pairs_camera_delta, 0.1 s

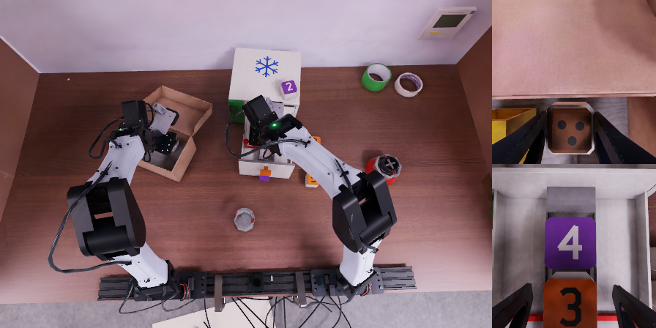R 71 -90 869, 5 -13 99, 99 9 -4, 70. L -245 -81 909, 19 -11 97, 92 37 -14, 39. Camera 894, 0 -36 -93

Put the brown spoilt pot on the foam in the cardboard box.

R: grip=+1 | L: position x=-2 y=-2 z=-1 rotation rx=+0.1 ry=-0.2 rz=-0.2 grip=-19
